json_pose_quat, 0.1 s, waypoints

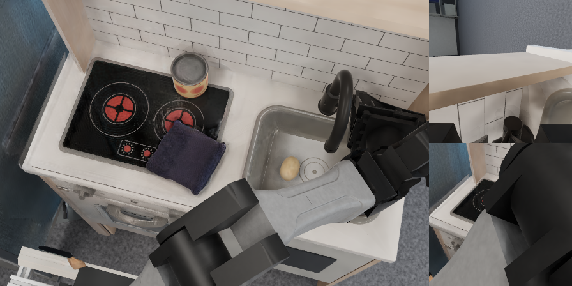R 482 -315 71, 86 0 -51, -51 -4 -86, 29. Camera 61 -181 874, 34 9 -94, 25 -97 0
{"arm": {"position": [0.482, -0.315, 0.071], "rotation": [0.344, -0.627, 0.600, -0.359], "gripper": 0.029}}

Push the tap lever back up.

{"arm": {"position": [0.496, -0.308, 0.085], "rotation": [0.369, -0.615, 0.594, -0.364]}}
